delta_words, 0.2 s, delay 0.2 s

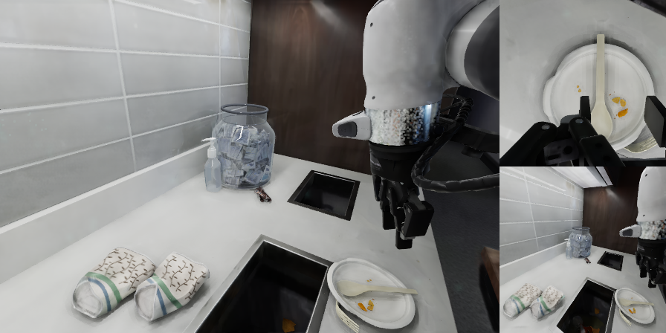R 257 251 325, 25 97 -2, -8 0 -100, 46. Camera 399, 2 40 92, 100 -5 0

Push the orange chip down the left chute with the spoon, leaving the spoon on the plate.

done
